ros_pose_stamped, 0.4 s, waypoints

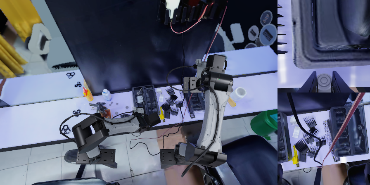R 277 -273 298, 45 1 -89, 2 -100 0, 98. L 175 -9 14, 32 5 -95, 14 -99 0, 19. Camera -110 -19 984, 46 1 -89, 0 -100 -1
right_pose: {position: {x: 0.2773, y: -0.2726, z: 0.2981}, orientation: {x: -0.973, y: -0.008, z: -0.232, w: 0.003}}
right_gripper: {position: 0.0982}
left_pose: {position: {x: 0.1745, y: -0.0086, z: 0.0142}, orientation: {x: -0.984, y: -0.069, z: -0.163, w: 0.013}}
left_gripper: {position: 0.0191}

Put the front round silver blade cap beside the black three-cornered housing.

left_pose: {position: {x: 0.1709, y: -0.0089, z: 0.0106}, orientation: {x: -0.987, y: -0.069, z: -0.147, w: 0.015}}
left_gripper: {position: 0.0127}
